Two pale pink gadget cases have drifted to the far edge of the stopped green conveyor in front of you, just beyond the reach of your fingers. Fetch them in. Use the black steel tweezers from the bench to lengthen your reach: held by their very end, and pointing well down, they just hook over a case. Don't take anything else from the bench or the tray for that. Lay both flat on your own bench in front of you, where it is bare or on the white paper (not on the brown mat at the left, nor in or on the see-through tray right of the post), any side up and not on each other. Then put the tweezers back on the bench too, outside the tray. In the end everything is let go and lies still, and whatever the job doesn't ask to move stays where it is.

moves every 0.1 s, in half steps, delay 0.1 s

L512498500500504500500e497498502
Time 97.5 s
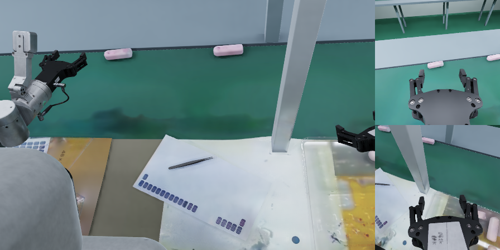C557 R568645338474555579594497533070e560654227 L409647403518526595598501481070e383672275

L542494502504512503500e491496508
L585492500506526503500e481490515
L625494494507538505500e472484523
L648502481509546509500e463478528
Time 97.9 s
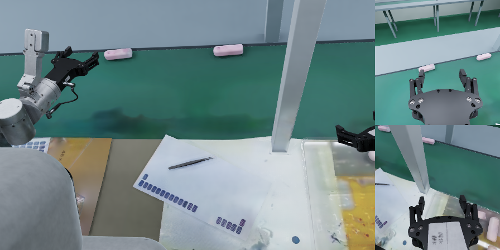C557 R568645338474555579594497533070e560654227 L421645403530523593595503468070e380670277

L663518463508554509500e455474530
L663544443504558511500e451468532
L650566425502560515500e449462531
L630590409497558515500e447458532
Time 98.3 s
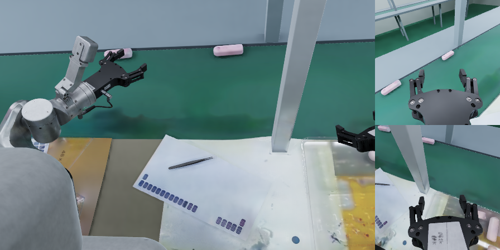C557 R568645338474555579594497533070e560654227 L455650394563521575575511434070e371665283

L599608399493556516500e447454528
L566622392487552519500e447452525
L532626393485546518500e452452520
L503622400486540515500e453454515
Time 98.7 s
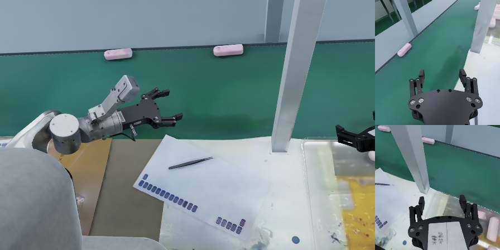C557 R568645338474555579594497533070e560654227 L475671372585532543541511410070e361656288

L479616409486532515500e458456510
L465602421485524513500e464460506
L462580436485520511500e472468504
L466558455489514509500e480476502
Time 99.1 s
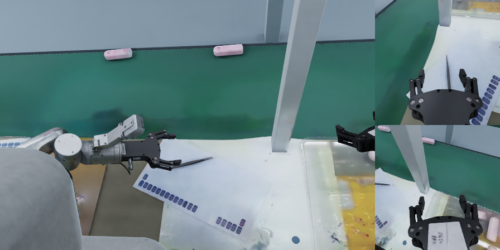C557 R568645338474555579594497533070e560654227 L472693353589542519519504402070e353648290

L476534477494506506500e488484502
L488514491e494492501
L497504499
hold
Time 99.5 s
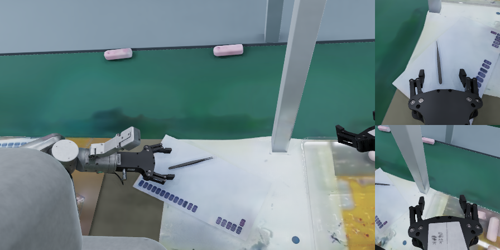C557 R568645338474555579594497533070e560654227 L468699348588546513515500401070e351645290

hold
hold
L505502502500500500460
L511506503500500500460
L510506501500500500469
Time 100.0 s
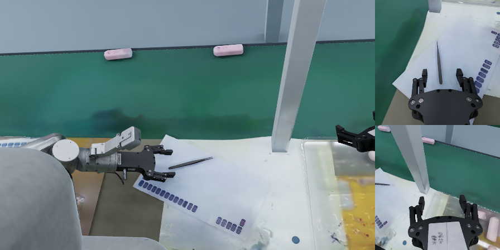C557 R568645338474555579594497533070e560654227 L468699349588546513515500401049e351645290

L508506502500500500488
L511508503
L511506503
L511506503
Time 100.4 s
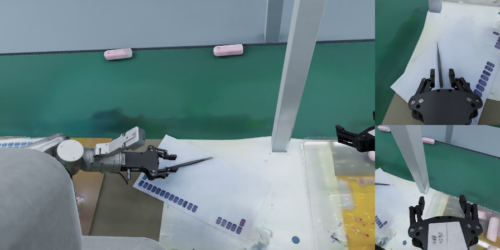C557 R568645338474555579594497533070e560654227 L470700349588546513515500401029e353646291

L510508506
L509506504
L509506504
L511508503
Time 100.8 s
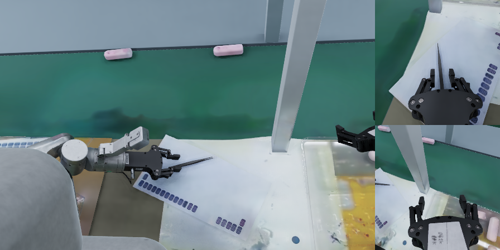C557 R568645338474555579594497533070e560654227 L472701350588546513515500401029e355648292

L510506501
L510508501
L509510504
L508508502
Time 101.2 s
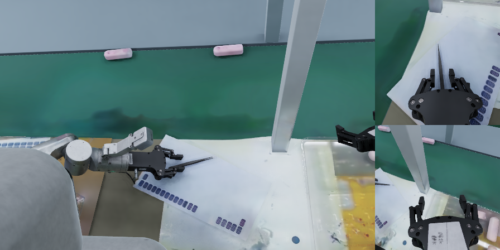C557 R568645338474555579594497533070e560654227 L474703350588546513515500401029e356649293

L505508502
L505512502
L503510501
L503510498
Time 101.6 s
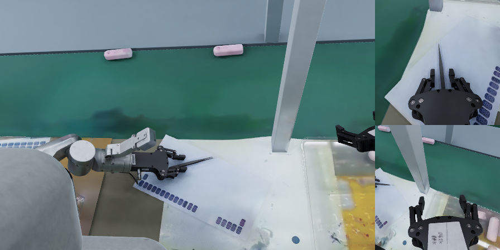C557 R568645338474555579594497533070e560654227 L475704351588546513515500401029e358650294

L503514498
L503516498
L500500500500500500500
L500500500
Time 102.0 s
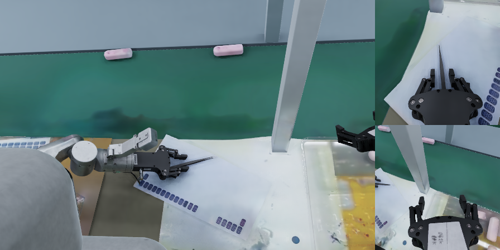C557 R568645338474555579594497533070e560654227 L477705351589544513515501401028e359650294

hold
hold
L500502500500500500472
L500502500500500500472
L500502500500500500484
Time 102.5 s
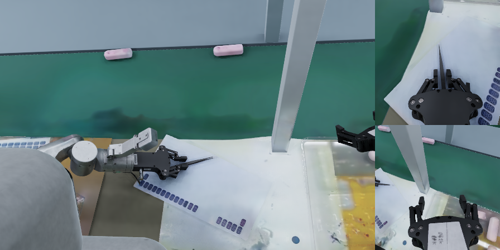C557 R568645338474555579594497533070e560654227 L476705351588545513515501401012e359650294

L500500500500500500494
L500500500500500500494
L500500500500500500494
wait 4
L491486505500494500494
L485472511500488500494
L477472520500476500494
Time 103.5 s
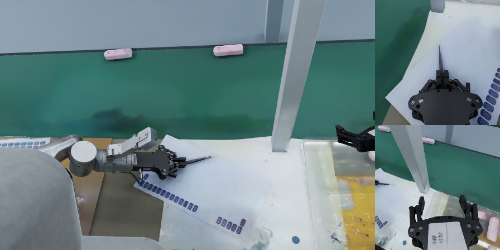C557 R568645338474555579594497533070e560654227 L476703352588545516518501402008e358650293

L472482523498466501494
L469494518497464502494
L469498518497464502494
L468498520496462500494
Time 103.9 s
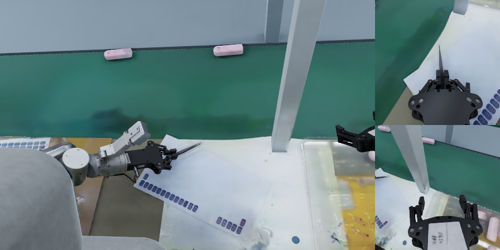C557 R568645338474555579594497533070e560654227 L470701357581547536541500409008e354650287

L470498519496462500494
L470500519497462502494
L471500518497464502494
L473498517496464500494
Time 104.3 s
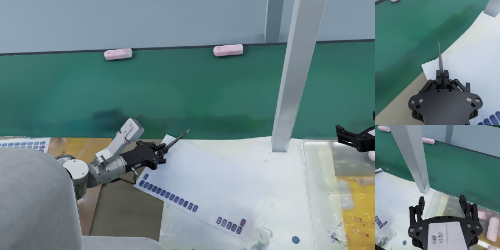C557 R568645338474555579594497533070e560654227 L462701362566549557565499424008e353653282

L474498519496462500494
L474498519496462500494
L474496519496464500494
L474498519496464500494
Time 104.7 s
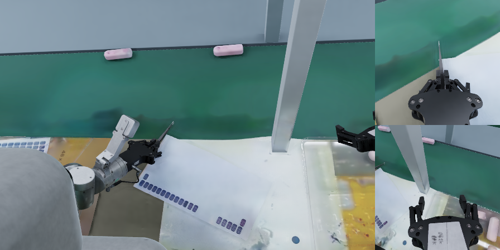C557 R568645338474555579594497533070e560654227 L455701367547552572584499446008e357658278

L474498519497462499494
L474498519496462500494
L472500520496462500494
L472504523498464501494
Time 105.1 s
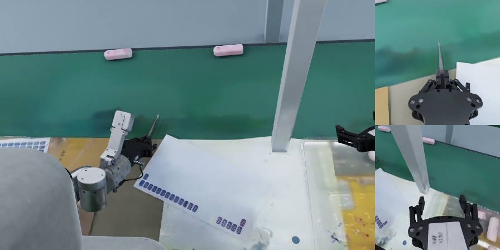C557 R568645338474555579594497533070e560654227 L448701372524554581596499472008e365664276

L473512522497466502494
L475520521498474501494
L477526520500480500494
L481518511498490501494
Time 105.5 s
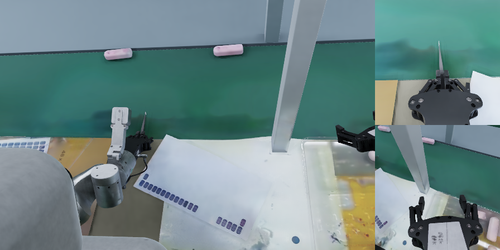C557 R568645338474555579594497533070e560654227 L442704376506555583600500493008e373668275

L495504503
L498500501500500500530
L498500501500500500530
L498498501500500500523
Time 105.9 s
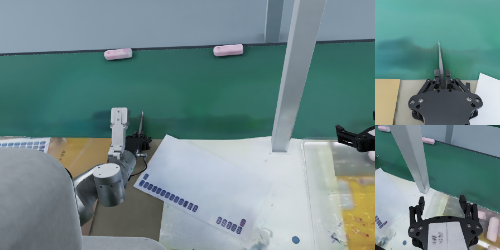C557 R568645338474555579594497533070e560654227 L441705377503556583600500496021e374669275

L500498500500500500506
L499496487508502498500
L500494475515504498500
L502502467512506500500
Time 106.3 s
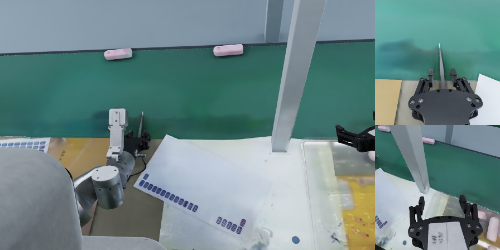C557 R568645338474555579594497533070e560654227 L441704376504552586600500495036e373669274

L504504479504506500500
L503504485504504500500
L500502484507502501500
L503506480506504499500
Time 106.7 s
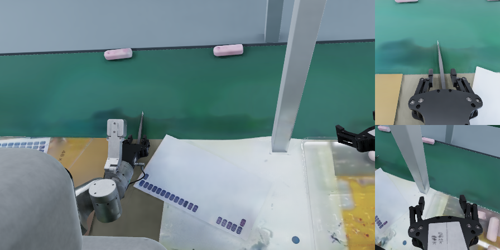C557 R568645338474555579594497533070e560654227 L441704372507546588600500492036e370668271

L504506482506504499500
L501506481505504502500
L502506483505504502500
L500504488
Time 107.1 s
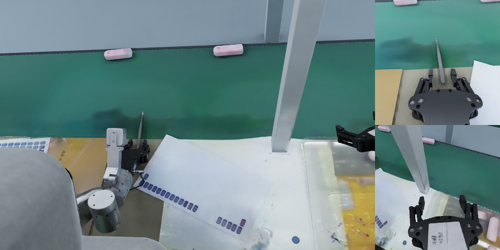C557 R568645338474555579594497533070e560654227 L441704369509542590599501490036e368667268

L502504495
hold
hold
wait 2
L502502499500500500465
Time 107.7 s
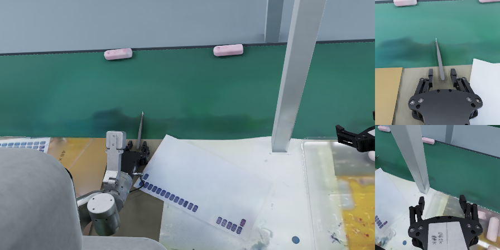C557 R568645338474555579594497533070e560654227 L441705368509541591599501489036e367667268

L502502499500500500465
L502500499499500498477
L502498499499500498493
L500500500500500500493
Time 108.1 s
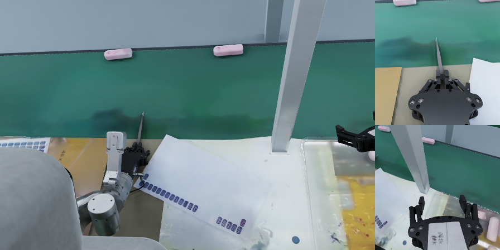C557 R568645338474555579594497533070e560654227 L441705368510541591599501489008e367667268

L498500501500500500493
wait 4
L496494509499496494493
L495488519499494489493
L491470546493484476493
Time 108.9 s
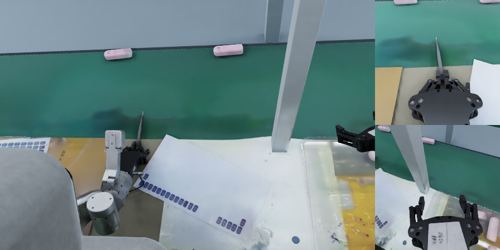C557 R568645338474555579594497533070e560654227 L441705369509542590600498491008e368667268

L488454569491478464493
L481438589492472457493
L477440593489468451493
L472440598489466451493
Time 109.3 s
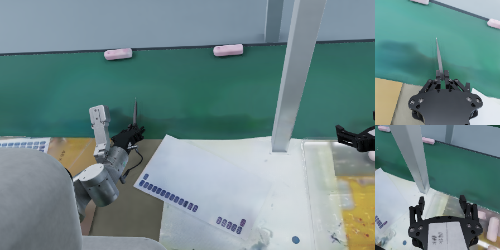C557 R568645338474555579594497533070e560654227 L438697382507548587595471508008e374669272

L470444602489466451493
L469446600489466449493
L468450598489466449493
L469454596488466450493
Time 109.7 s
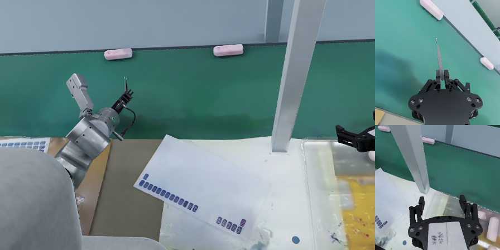C557 R568645338474555579594497533070e560654227 L433688401505554584574441534008e385670282

L469454596486466451493
L471452595487466448493
L472452596487466448493
L472456596488470454493e522438588
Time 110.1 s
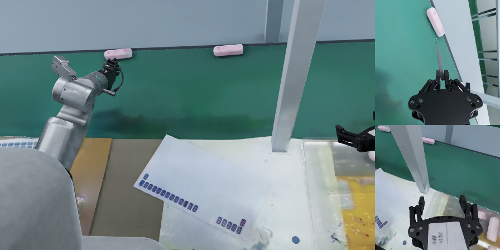C557 R568645338474555579594497533070e560654227 L427680420507561579537425555008e397664296

L472458596489472456493e509426589
L467472588490474462493
L474488576489476465493
L487506558492484474493
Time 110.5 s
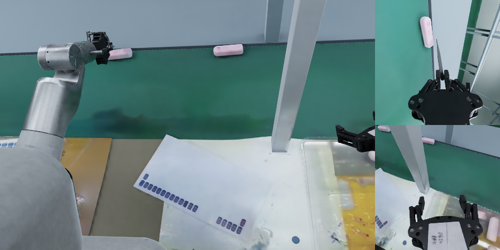C557 R568645338474555579594497533070e560654227 L421675438512565575501424565008e401652311

L490512544495488482493
L495514528497494490493e490466524
L497508520497496495493e486474517
L491504509
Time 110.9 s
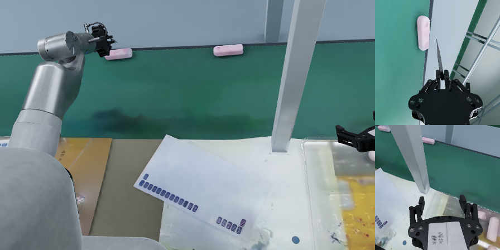C557 R568645338474555579594497533070e560654227 L420677446514566574486427567008e402644318

L497498504
hold
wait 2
L500506500
L501514502
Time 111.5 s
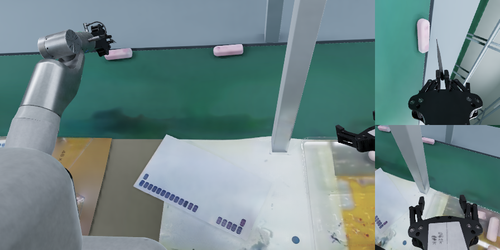C557 R568645338474555579594497533070e560654227 L419678447514566574486427567008e401642319

L503526501502502499493
L506532499
L503530496
L503522498
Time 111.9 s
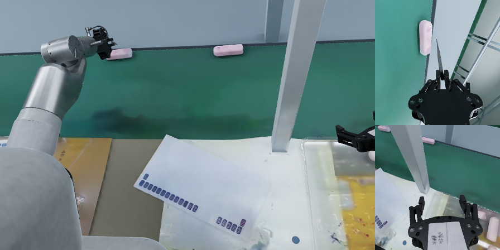C557 R568645338474555579594497533070e560654227 L419682447514565575486427567008e401643318

L504512486
L505508472e478528480
L501506456e467544466
L495510443498500505493
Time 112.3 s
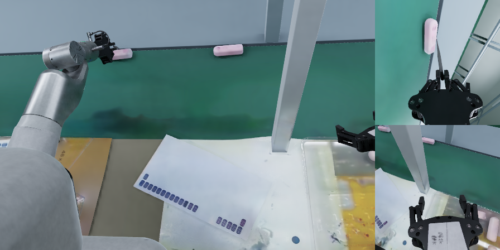C557 R568645338474555579594497533070e560654227 L420683444515565574485427567008e399647315

L501510437
L501506437
L499504441
L499504445
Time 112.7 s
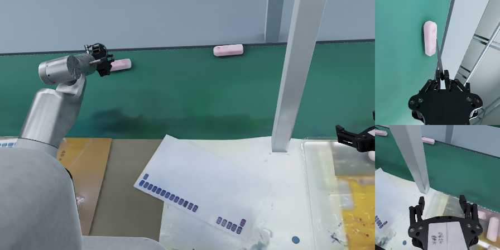C557 R568645338474555579594497533070e560654227 L420684432514566574486427567008e394656307

L501504461e477520472
L500504475e480510484
L498502488
L502504495
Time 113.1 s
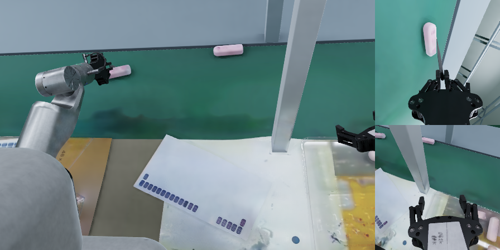C557 R568645338474555579594497533070e560654227 L419684425514566574486427567008e391661301

L501504497
hold
hold
hold
hold
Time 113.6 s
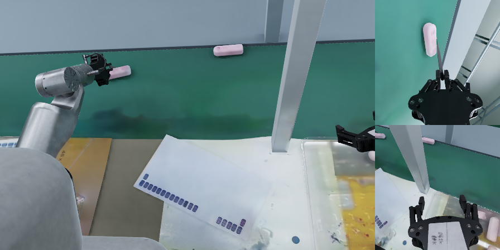C557 R568645338474555579594497533070e560654227 L420685424514566574487427567008e390661301

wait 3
L496502489
L490502478497500499493
L485504460
L481500449
L484502443
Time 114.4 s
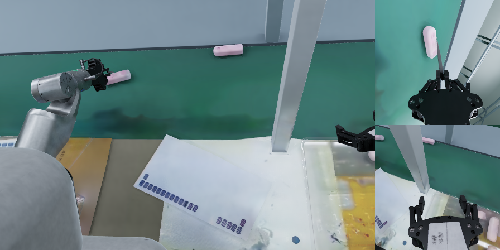C557 R568645338474555579594497533070e560654227 L418685418514567573487428568008e388663297

L486502442
L490502441
L492502440
L495500446
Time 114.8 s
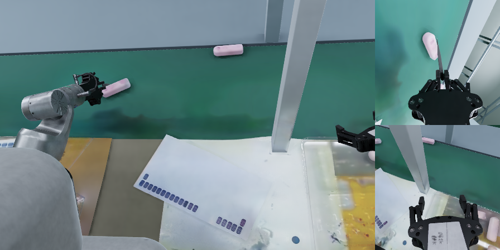C557 R568645338474555579594497533070e560654227 L416685406514567573486428568008e383667287

L495500450e472506463
L497500465e473500476
L499500478
L501486493502502503493
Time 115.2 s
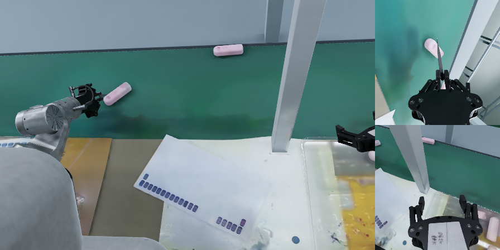C557 R568645338474555579594497533070e560654227 L415685397514567573486428568008e379669280

L500474500501504506493
L500460504502504508493
L501450506503504510493
L510466497506512519493e466476521
